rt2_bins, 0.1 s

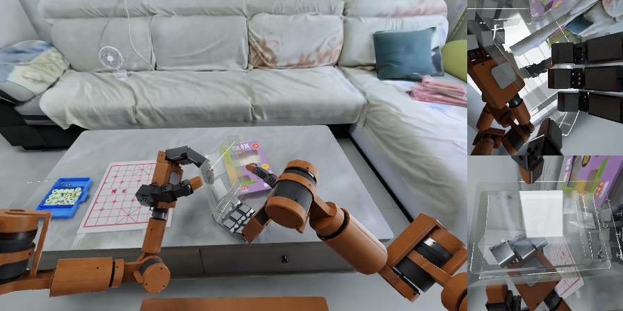R 552 -25 153, 76 54 37, 27 -78 56, 114, tips -128 -30 147, -227 -162 110, -204 -195 108, -176 -221 95. L 495 78 235, -40 -91 7, 90 -41 -16, 15, tips -135 66 122, -122 93 117, -85 107 115, -64 133 105. Base. Camera 88 1 681, 74 0 -67, -1 -100 0

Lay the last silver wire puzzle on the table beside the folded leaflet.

0 128 129 127 126 130 128 0 128 128 128 128 128 128 128 128 128 128 128 128 129 128 128 129 127 128 226 128 128 128 128 128 128 128 128 128 128 128 128 128 128 128
